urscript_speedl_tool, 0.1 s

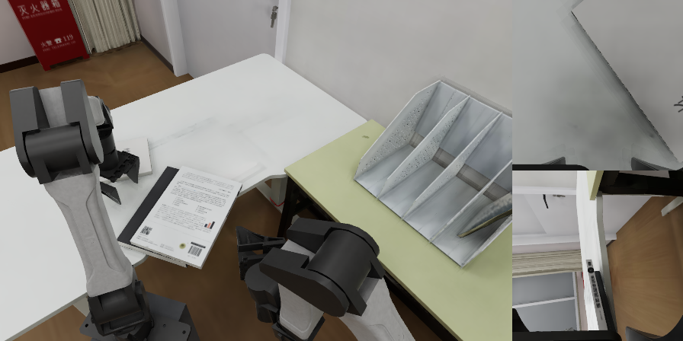R -24 680 385, -13 21 97, 3 98 -21, 59. L -325 689 533, -14 99 2, 33 3 94, 74. Camera 716, 2 75 66, 100 -2 0

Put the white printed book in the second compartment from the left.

speedl(in_tool([0.005, 0.001, 0.000, 0.00, 0.00, 0.00]), a=5) # right
rq_move(54) # right
speedl(in_tool([0.000, 0.000, 0.000, 0.00, 0.00, 0.00]), a=5) # left
rq_move(0) # left
